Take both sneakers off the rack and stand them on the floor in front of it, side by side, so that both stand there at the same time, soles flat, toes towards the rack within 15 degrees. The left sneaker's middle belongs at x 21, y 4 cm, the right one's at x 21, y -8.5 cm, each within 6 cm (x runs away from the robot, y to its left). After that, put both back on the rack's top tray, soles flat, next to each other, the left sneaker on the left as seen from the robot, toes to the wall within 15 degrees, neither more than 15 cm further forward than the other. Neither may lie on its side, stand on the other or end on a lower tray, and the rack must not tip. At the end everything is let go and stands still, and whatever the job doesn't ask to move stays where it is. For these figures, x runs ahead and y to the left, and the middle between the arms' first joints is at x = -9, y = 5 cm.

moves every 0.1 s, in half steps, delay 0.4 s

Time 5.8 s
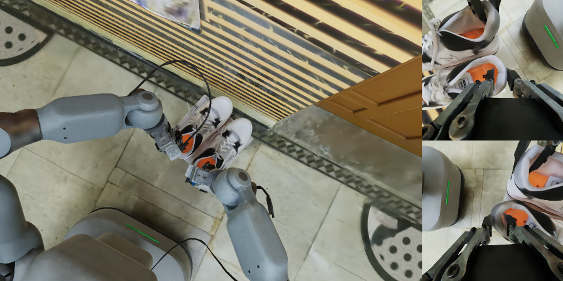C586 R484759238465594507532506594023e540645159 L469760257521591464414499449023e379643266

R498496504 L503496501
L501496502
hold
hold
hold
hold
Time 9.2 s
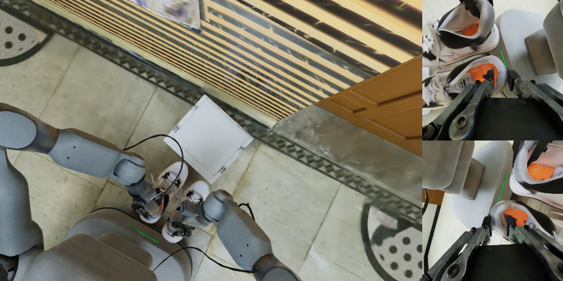C586 R459789181444571458504553585023e542665174 L438791197507578438430459441023e380665274

R492612479526500482490 L485622474520502486490
R489602469525500483490 L486614476520502486490
R489596469523498484490 L486604476519502489490
R490586471520498486490 L487588482517500490490
R488578472516498488490 L488578484514500492490
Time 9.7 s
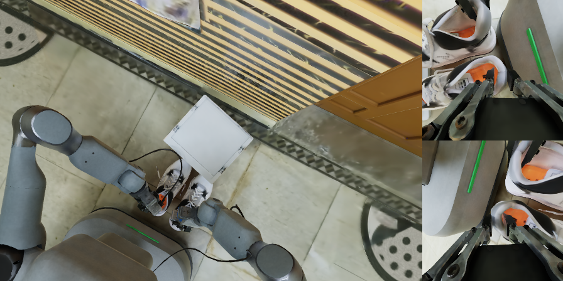C586 R460821182455586476511532594023e542683179 L437823195517586451428477435023e387688276

R493564476513500490490e476554526 L488560488510502494490
R497556479511500491490e473542533 L492546491509502495490
R500542484508498493490 L494532494505500497490
R501532483504498495490 L494524494503500498490e522516489
R503516489 L497514495e522504494
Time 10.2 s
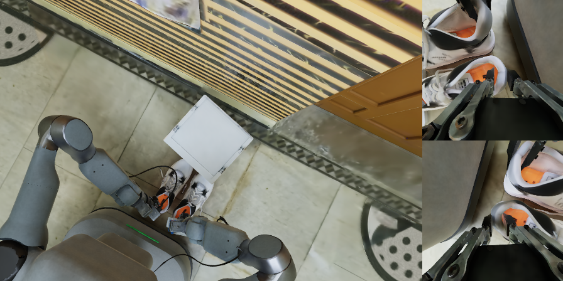C586 R457842179466594494513512598023e540698182 L436844192525590464426494433023e391705273

R504508491e490502515 L497506495
R502504492e490498515
R503502493
R505502492
R503502493
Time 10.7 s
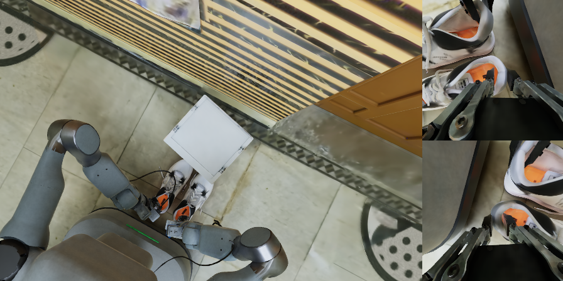C586 R457848178469595498513506599023e536704185 L436848192527591467426497433023e394710271

R503502493
R502502496
R501500497
hold
R501500497500500500532 L500500500500500500533
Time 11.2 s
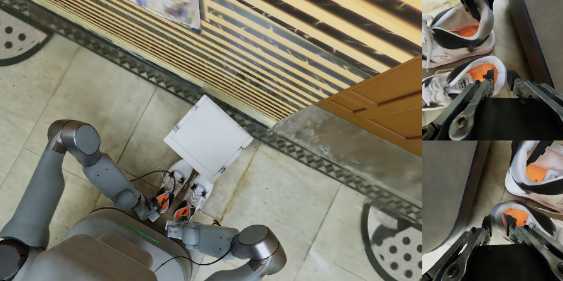C586 R457848177469595498513506599023e535704187 L435849192527591467426497433023e394710271

R499500498500500500532 L500500500500500500533
R499500498500500500528 L500500500500500500528
R499500498498500501510 L500500500500500500510
hold
hold
hold
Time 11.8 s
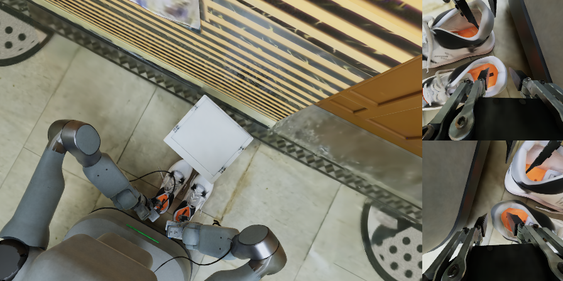C586 R457848177469595498513506599052e535704187 L436849192527591467426498433052e394710271

hold
R508480502 L492480507
R514458503 L488460514
R520432502 L480436526
R522418498e515414493 L475424529
R515446498e507442500 L483450517
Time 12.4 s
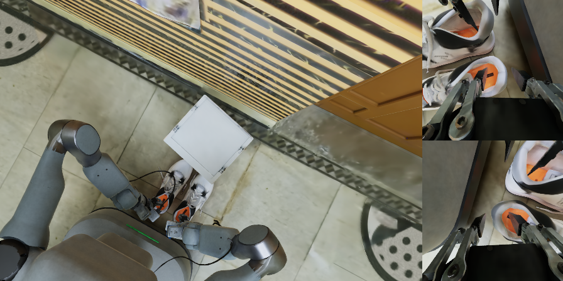C586 R458847177469595497513507599053e536701187 L435847192527590467426498433053e393708272

R502480496 L490482503
R497498495 L495498499
R498498497 L496500500
R498498497
R498498497
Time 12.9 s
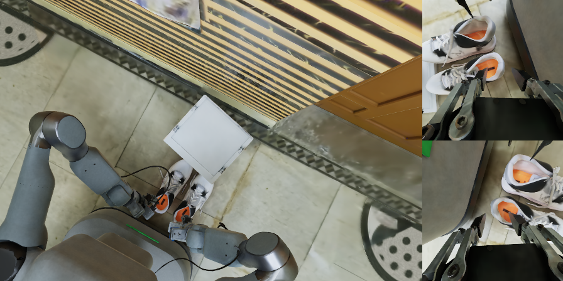C586 R462834178469595497513507599053e539689185 L432835196527590467426498433053e389697275

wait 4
R495516499502498503500 L503514493502498499500
R492530498504494507500 L507528484503494498500
R491546496504494507500 L512540477501494497500
R488552500 L514546477
R488550500e474544527 L517544485e530540484
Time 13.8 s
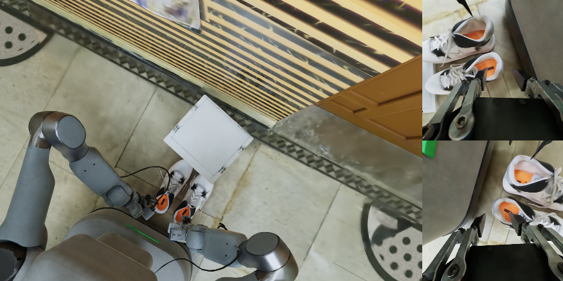C586 R461835178468595498512507599053e538691186 L432836196527591468426498432053e389699274

R485542507e470536532 L516538488e530532484
R493532504 L512530493
R496526500 L509526495
R497514502502500499460 L507514496500498500460
R499506505502500499460e489502513 L505504497500498500460
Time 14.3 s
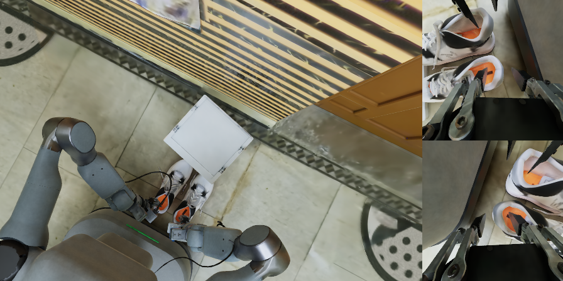C586 R457845177465593498509505599053e535699189 L435846192529590469428499431053e392708272

R499502505500500500460e491498512 L504500500502498499460
R501502502500500500476 L502500499500500500476
R501502502500500500478 L501500497500500500478
R501500502500500500478 L501500497500500500478
R501500502500500500478 L501500497500500500478
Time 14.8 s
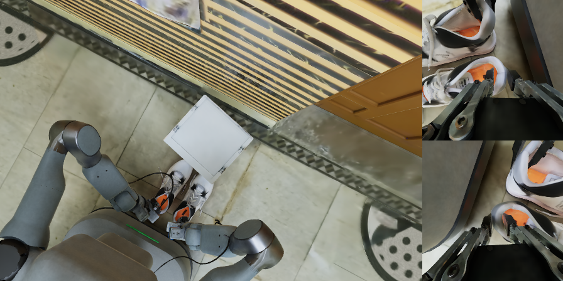C586 R456848177465594498509505599022e533702191 L436849191529591470428500430023e394711271

R501488502 L498488497
R502476499 L498474497
R501460497 L492460495
R500452493e501454509 L489452497
R500466496e497468511 L492468495
R496486498 L499486498
R495496499 L502498503
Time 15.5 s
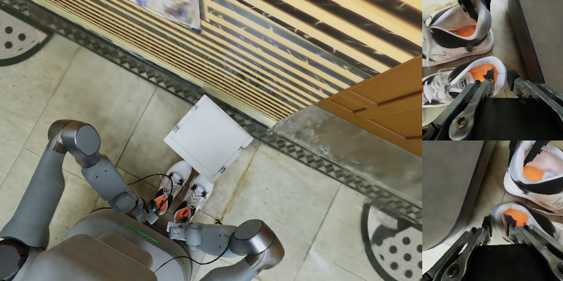C586 R457845177465594498509505599022e533699192 L434845190529591470428499430023e394709271

R496498500 L503498505
R496498500 L503498505
R496498500 L505498504
R497498499
hold
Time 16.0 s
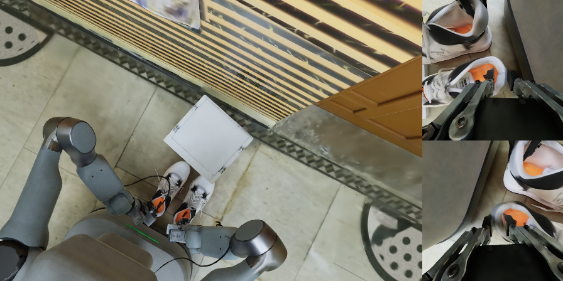C586 R458841176465594498509506599022e533695193 L433841189529591469428499430023e393706272

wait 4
R502478503493500504490 L502480503495500503490
R503458505486500508490 L504462507490500506490
R507436512481500511490 L510440513485500507490
R510424513476500514490 L511428514482500509490
R510406517470500520490 L513410518478500513490
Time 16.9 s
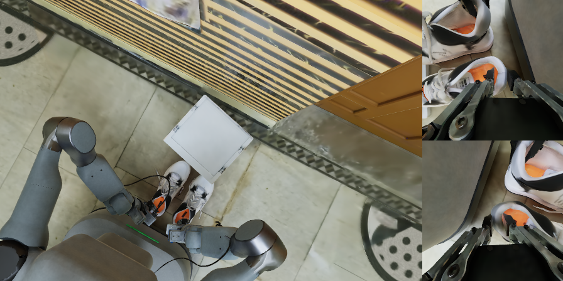C586 R457839175464593496509508599022e533691193 L433840190528591468428497430023e392703273

R513396522467500522490 L517400520476500514490
R517388529467500520490 L520388525475500513490
R517382529467500520490e509440472 L518382526476500514490e454416502
R513380525476500514490e513442460 L518378522481500511490e450420498
R509380523484502512490 L516376519485498507490
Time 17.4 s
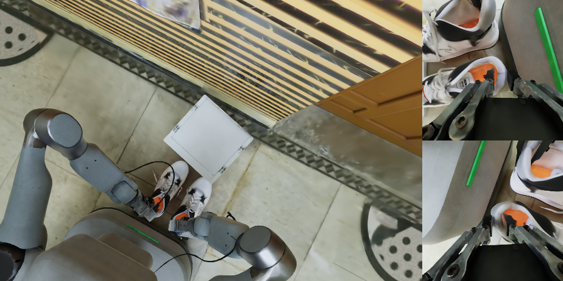C586 R457817175449581472505535593022e534675190 L434821193517586452430477433023e388685275

R503374512491502508490 L508376509490500503490
R500374504495500503490 L503380505495502503490
R498372501497500502490 L501380502495502503490
R499372498e502428417 L501380502495502503490e442436477
R500372500497500502490e502436410 L501382502497500502490e440442473
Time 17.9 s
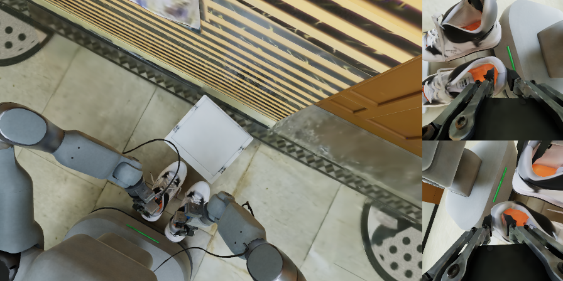C586 R460787180439567457500554584023e535657181 L437790197510578439434459437023e377665274

R497372502498500504490 L504382500496500500490
R498374504498500504490 L501382502494502501490
R499372503 L502380503
R508382521502502499490 L513384522
R514388538507502496490 L523386538502502496490e476432449
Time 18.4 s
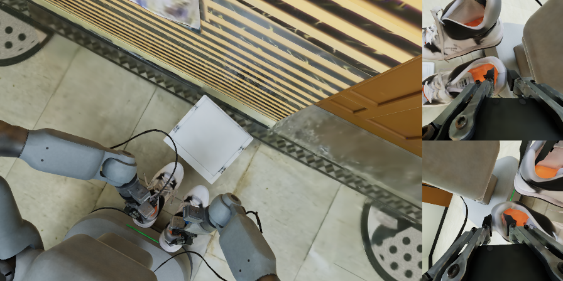C586 R460755179438564455499557582023e534639163 L437760197507576435435454440023e365647268

R532442576517502490490 L547434574511500491490e503448463
R542488605526504485490 L562480603520500486490
R548528616527504484490 L565520612522500487490
R546544612527504484490 L567534607521502485490
R546554608526504482490 L563546605520502486490
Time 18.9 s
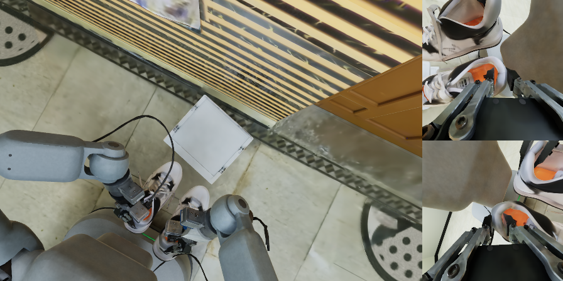C586 R462729186439567457501555584022e529627151 L440734204507576435432456441023e358635260

R546554608526504482490 L564546606520500486490
R543552607525504483490e506520541 L563546605520500486490
R545550606525504483490e509524539 L562546603519500484490
R541548599524504486490 L555544595519500484490e523534523
R536546591522504487490 L550542587518500487490
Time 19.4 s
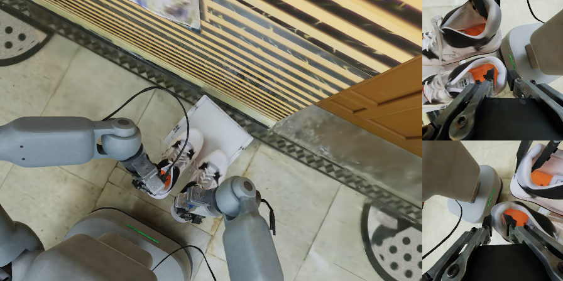C586 R474741213450584478511532594022e527627158 L456743230516586451427477436023e365635261

R526552566516502488490 L539548561513500490490
R519556547513500490490 L528556544509500492490
R509554523509500495490 L511558522505500497490
R503550510505502497490 L503552510503500498490
R501538502 L502538503
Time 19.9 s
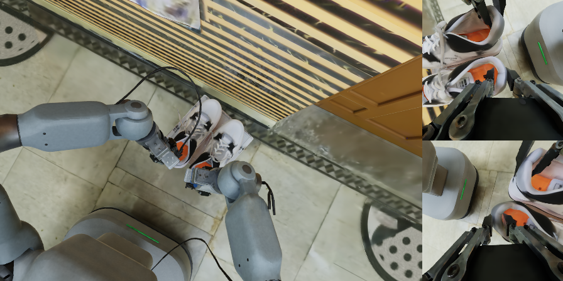C586 R483754236462592496517511598022e528632167 L469754252526590466424497435023e371641265

R501528497e511520507 L498530501502500499490
R504514502e510514501 L500516500e497512507
R500502504 L500506500
R503498505
R503498505
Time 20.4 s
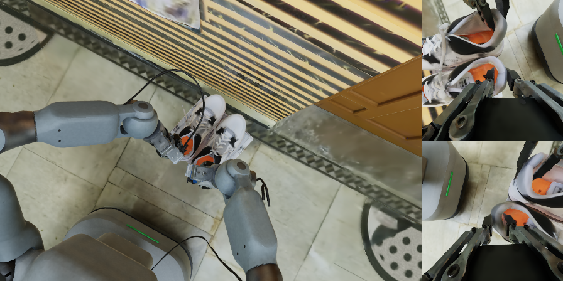C586 R484765238465594499517507598022e529636172 L470766255528591469424501434023e375646268

R503498505
R503498505
R503498505
R502498503
hold
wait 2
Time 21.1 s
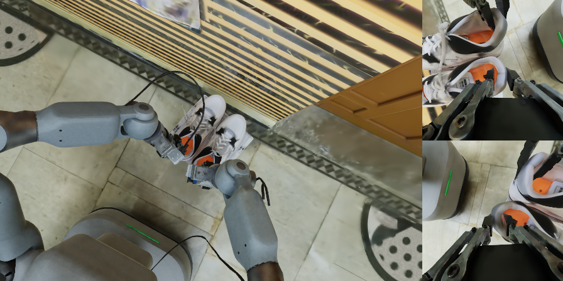C586 R484766238464593500517507598022e530637172 L470766255528591469424501435023e374647269

R500500500502500499533 L500500500500500500532
R500500500502498499533 L500500500500500500532
R499500498500498500528 L500500500500500500528
R497502495498500501510 L497502499500500500511
R498502497
hold
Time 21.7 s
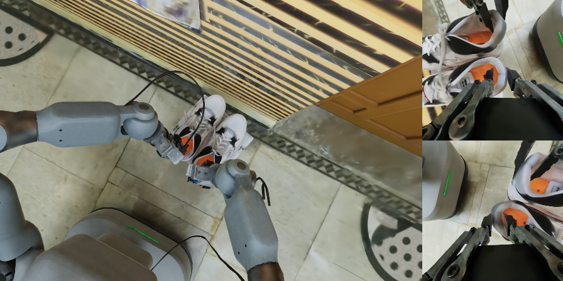C586 R485765239465594501517505598044e530637172 L471766255529591469424501435044e374647269

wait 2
R508482498 L492480507
R516460500 L487460513
R525434503 L481434523
R534420505 L479422527
R542414503509500507521 L474416534495500491521
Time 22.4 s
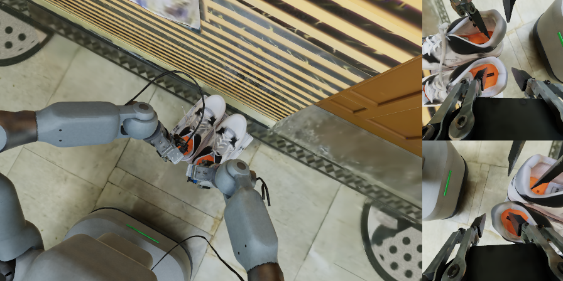C586 R484765238465594500517507598053e530636170 L470765255528591469424501435054e372646268

R547416500514500515521 L467418538490500483521
R552434490509502511531e528510422 L461436544493498488531
R552450485504502502520e519506442 L461452540498498497520
R528472492502502499512 L478474522500498500512e474502495
R511488503 L493490511e486506499
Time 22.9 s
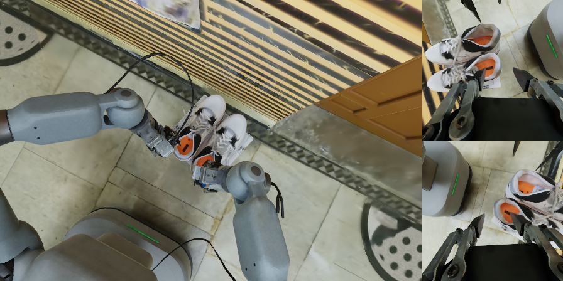C586 R492746237459591503516504599070e531632160 L463747262533587465424503435071e363642265

hold
hold
hold
hold
hold
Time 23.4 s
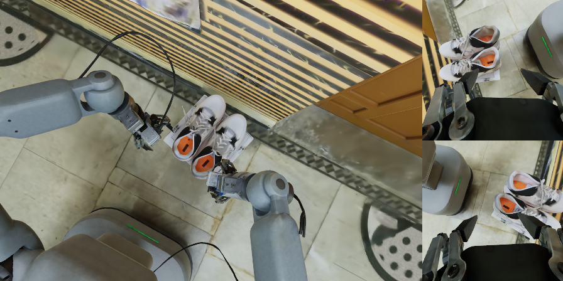C586 R498740235458591505517502599090e534633151 L458741267535587465425503434090e354642264

hold
hold
hold
hold
hold
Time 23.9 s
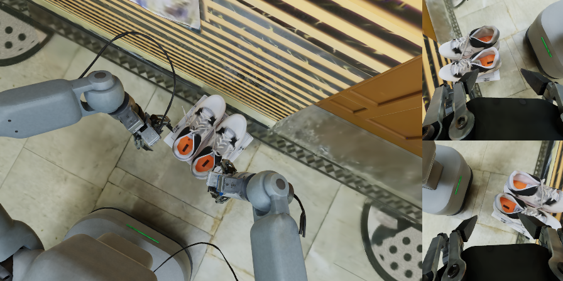C586 R498740235458591505517503599090e534633151 L458741267535587464425503434090e354642264

hold
hold
hold
hold
hold
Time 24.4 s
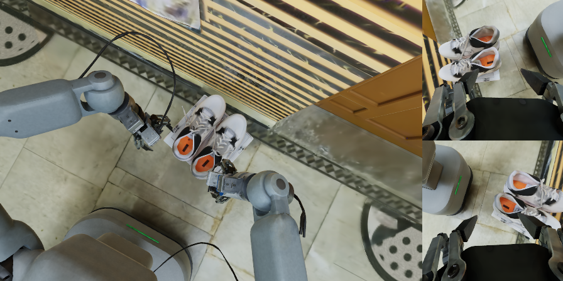C586 R498740235458591505517502599090e534633151 L458741267535587464425503434090e354642264

hold
hold
hold
hold
hold
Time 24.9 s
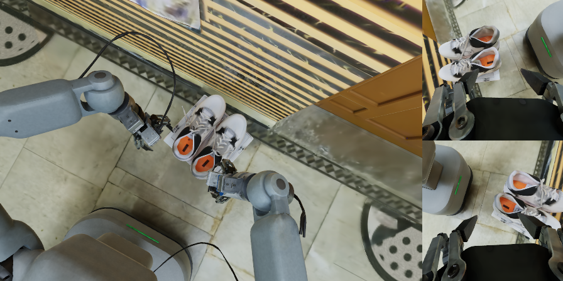C586 R498740235458591505517502599090e534633151 L458741267535587464425503434090e354642264

done
